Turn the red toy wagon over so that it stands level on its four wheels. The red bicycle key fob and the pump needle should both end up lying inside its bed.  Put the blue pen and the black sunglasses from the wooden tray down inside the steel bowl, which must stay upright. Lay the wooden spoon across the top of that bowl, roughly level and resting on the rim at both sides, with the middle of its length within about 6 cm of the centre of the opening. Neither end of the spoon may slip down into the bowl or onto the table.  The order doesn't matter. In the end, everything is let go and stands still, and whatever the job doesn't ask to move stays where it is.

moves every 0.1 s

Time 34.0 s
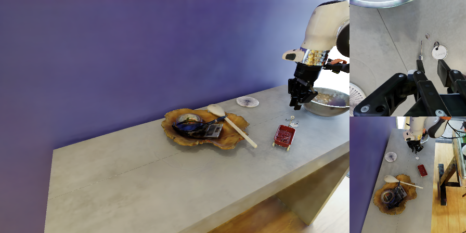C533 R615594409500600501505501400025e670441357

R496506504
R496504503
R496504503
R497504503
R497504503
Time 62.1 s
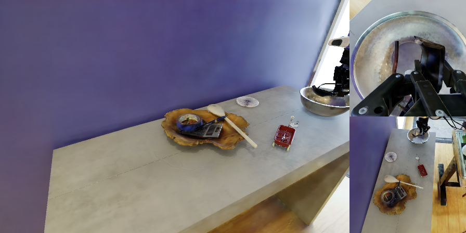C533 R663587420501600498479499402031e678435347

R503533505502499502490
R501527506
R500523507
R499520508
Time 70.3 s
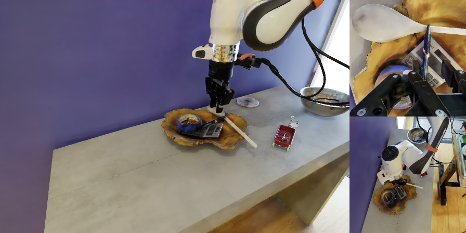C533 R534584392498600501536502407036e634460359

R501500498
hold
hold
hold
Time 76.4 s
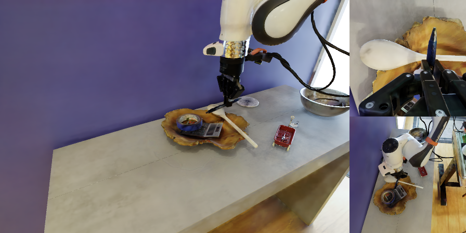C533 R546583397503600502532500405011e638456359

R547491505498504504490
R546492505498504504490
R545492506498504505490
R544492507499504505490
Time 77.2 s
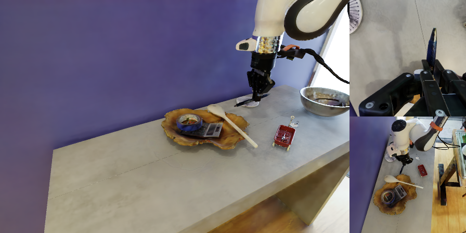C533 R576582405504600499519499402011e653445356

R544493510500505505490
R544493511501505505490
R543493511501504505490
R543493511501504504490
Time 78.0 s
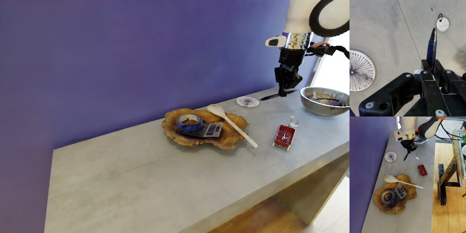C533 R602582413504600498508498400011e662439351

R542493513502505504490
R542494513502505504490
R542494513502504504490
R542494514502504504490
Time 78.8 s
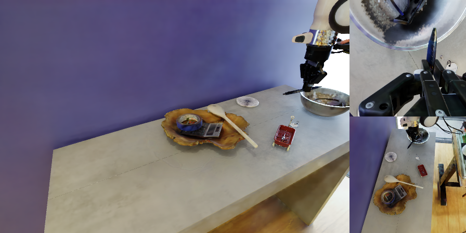C533 R632582422504600498494498400011e670436348

R541495515503505504490
R541495515503505504490
R541495515503504504490
R541496516503504504490
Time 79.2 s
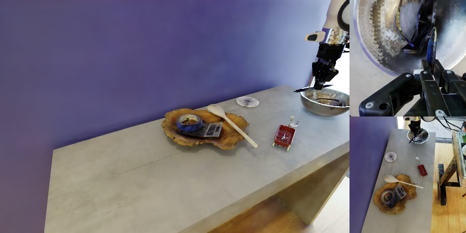C533 R644581425503600497489498401011e673436348

R541497516503504504490
R541500516503504504490
R541503516503504504490
R536511516503504503490
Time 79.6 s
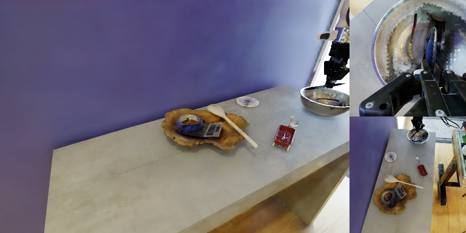C533 R659582429503600497482498402011e677436349

R529518515503503503490
R518519512503502503490
R508523510503500503490
R502523510503499503490
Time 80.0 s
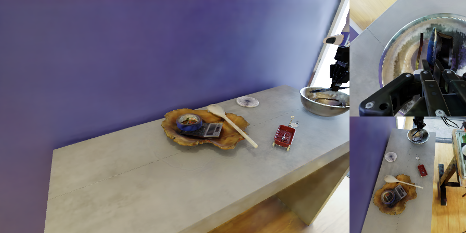C533 R666587430502600497478498403011e678438353

R499521510503498503490
R499519510503498502490
R500516511503498502490
R500514511504498502490
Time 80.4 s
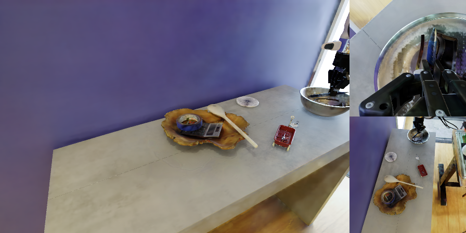C533 R666591430501600497478497403011e679440356

R500510511504498502490
R499509511504498501490
R499509511503498501490
R499508511503498501490
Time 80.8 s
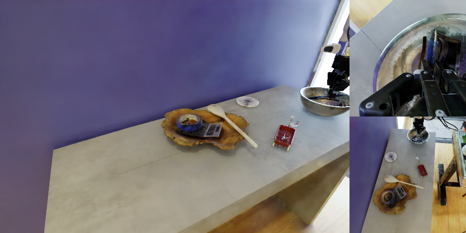C533 R666594430501600497479497402011e679441358

R498507511503499501490
R498507511504499501490
R498505510504499501490
R498504510503499501490
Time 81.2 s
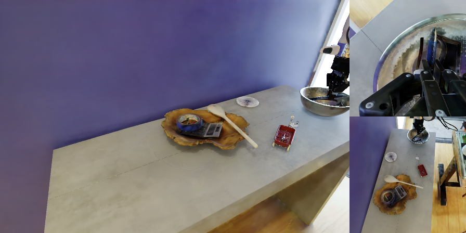C533 R666596430501600497479497402011e679442360

R498503509503499502490
R498502509503500502490
R498502509503499502490
R498502509503499502490
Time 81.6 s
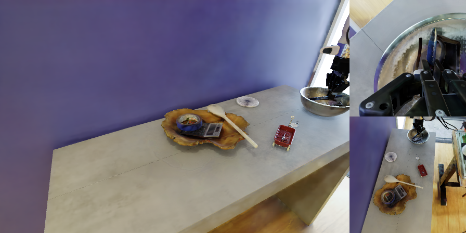C533 R666596431501600498479498402011e679442360

R498502508503499501490
R499501505
R500501503
hold
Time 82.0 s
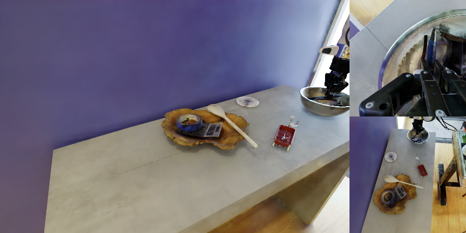C533 R666596433500600500479500402011e679442361

hold
hold
hold
hold
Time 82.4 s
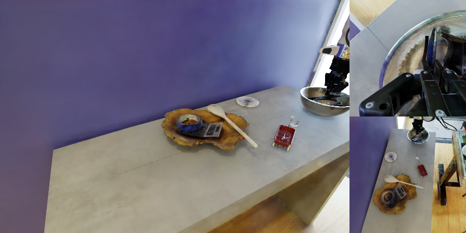C533 R666596433500600500480500402011e679443361

hold
R500499499500500500516
R500498499500501500516
R500497499500501500516
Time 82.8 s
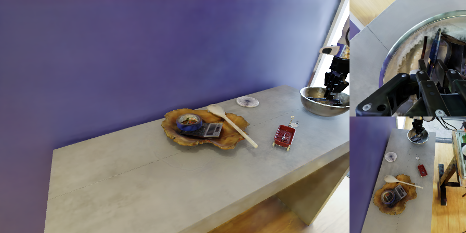C533 R666596433500600500480500402023e679442361

R500497499500501500507
R500482499
R499468499
R490461494499503500500
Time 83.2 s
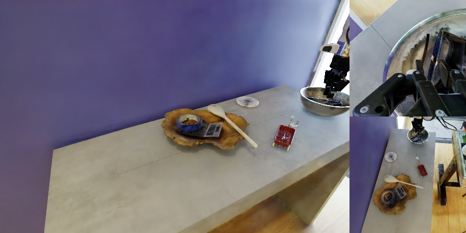C533 R665593434500600501480501402027e679441359

R480459487498506500500
R468467479498509500500
R460476473498512500500
R456485468498513500500
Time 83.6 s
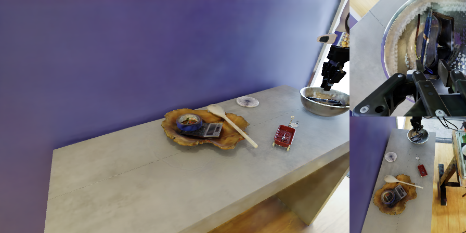C533 R658585433500600502476502403027e677438353

R456490467498514500500
R457492468498515500500
R459493469498516500500
R459494471498516500500
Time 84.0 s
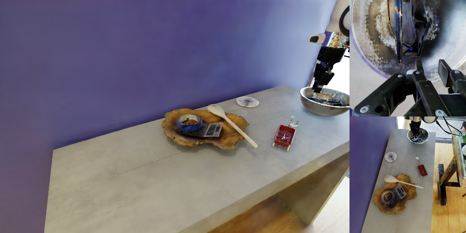C533 R643584426500600502464501407027e673437350

R460494471498516500500
R460495471498515500500
R460495471498515500500
R460495471498516499500
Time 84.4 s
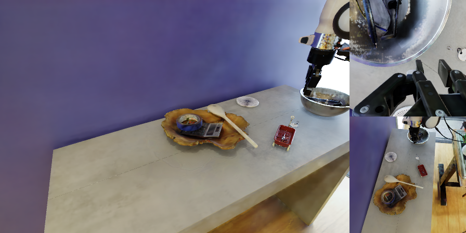C533 R629584420499600502453501412027e669436348

R460495472498516499500
R460495473498516499505
R460496474498515499505
R460496476498515499500
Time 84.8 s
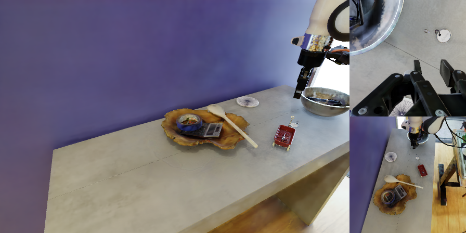C533 R616584414498600502442500418032e666436347

R459497477498515498500
R459498477498515498500
R458500478498515498500
R459502478498515498500
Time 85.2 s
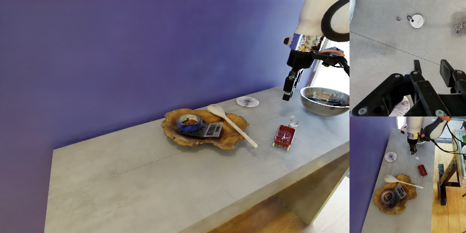C533 R603583408498600502432500426032e662437346

R459503479497514497500
R459503479497514497500
R459502480498514497500
R459502480498515497500
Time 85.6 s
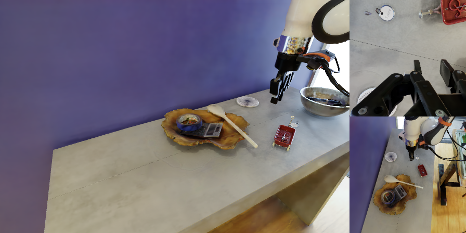C533 R590583402498600501424499435032e657439347

R459503480498515497500
R459503480498514497500
R459503480498514497500
R459503480498514497500
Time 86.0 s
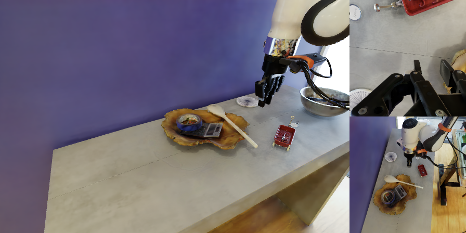C533 R577583396497600501417498445032e652441348

R459503481499514497500
R459503481499514496505
R460504481499514496505
R473504487499511496500
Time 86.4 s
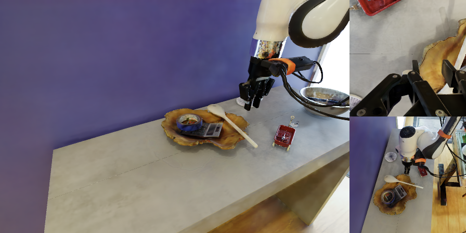C533 R563583390497600500411497455037e646444348

R476504489499510496500
R479504491499510496500
R479503491500509496500
R485503492500507496500
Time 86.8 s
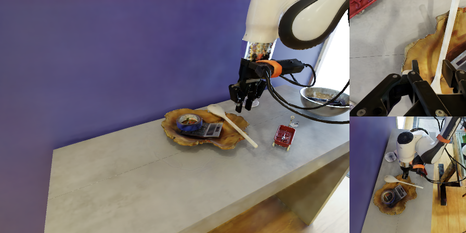C533 R556583388497600500408497461037e643446349

R487503492500506496500
R490502493500506496500
R491502494500506496500
R492502494500506496500
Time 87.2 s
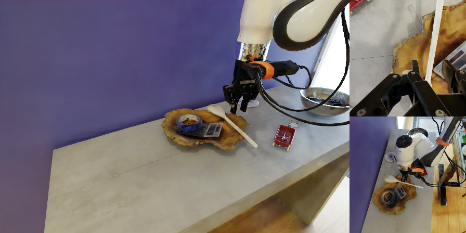C533 R552584386497600500406497465037e640448349

R493502494500505496500
R494502494500505496500
R494502494500505496500
R494502494500505496500
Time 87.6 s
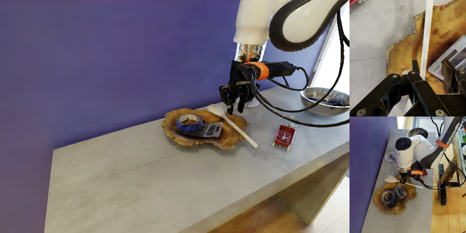C533 R549584385497600500405497468037e639449349

R497502495500504496500
R500502496500503496500
R502502497500503496500
R503501497500502496500
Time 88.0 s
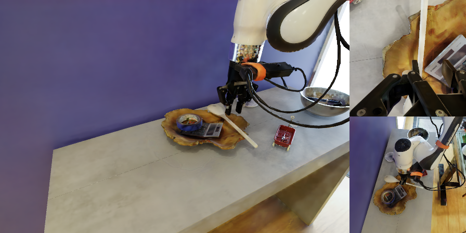C533 R547584385497600500405497469037e638449349

R504501497500502496500
R504501497500502496500
R502501497500502497500
R501501498
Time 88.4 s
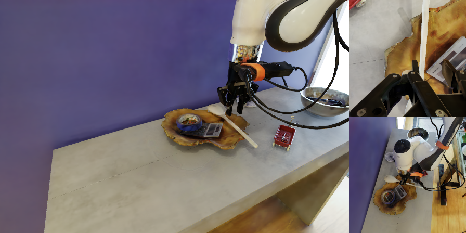C533 R548584384500600500405500470037e637450348

hold
hold
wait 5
R501510500
R502518500
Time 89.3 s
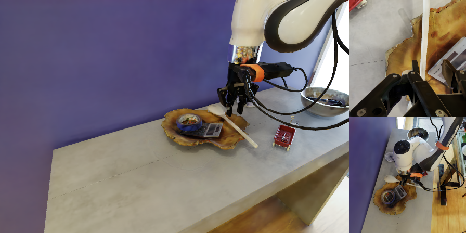C533 R549585384501600500404501471037e637450348

R502522501
R499523501
R497521501
R495517501
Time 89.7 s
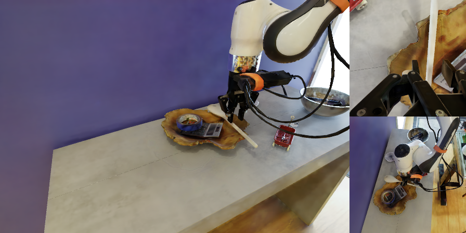C533 R550591384502600499405502470037e635452350

R495514501501501502500
R495512502
R495511502
R495509502
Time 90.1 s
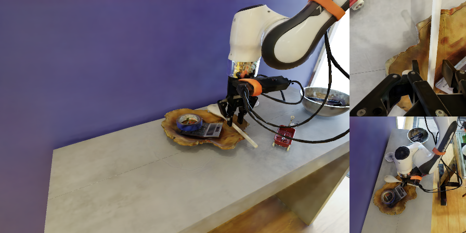C533 R550595384502600499404502471037e633455351

R495507501
R495506501
R495505501
R495503501
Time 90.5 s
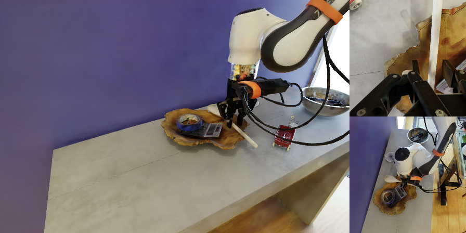C533 R550597384503600499404502471037e632456351

R496502502
R496502502
R496502502
R496502501
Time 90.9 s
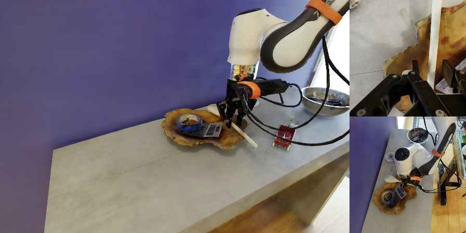C533 R550597384502600499404502471037e632456351

R497502500
hold
hold
hold
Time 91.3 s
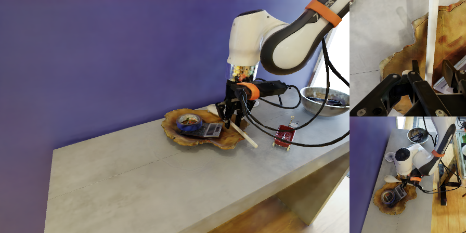C533 R548597384500600500404500471037e632456351

R502499500500500500463
R502499500500500500463
R502499500500500500467
R502499499500500500476
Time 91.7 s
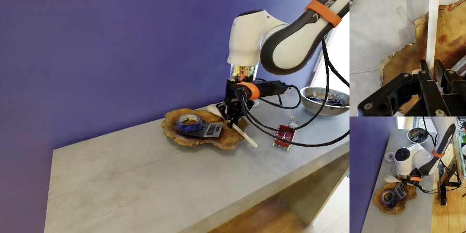C533 R548597384500600500404500471012e632456351

R502499499500500500485
R501499499500500500492
R501499499500500500492
R502499499500500500492
R502499499
R502499499
R502499499
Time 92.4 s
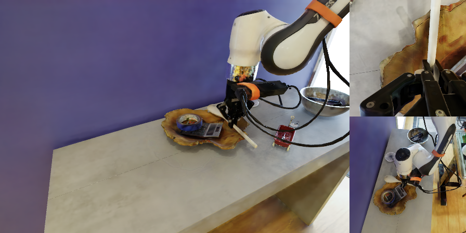C533 R549597384500600500404500471009e632456351

hold
hold
hold
hold
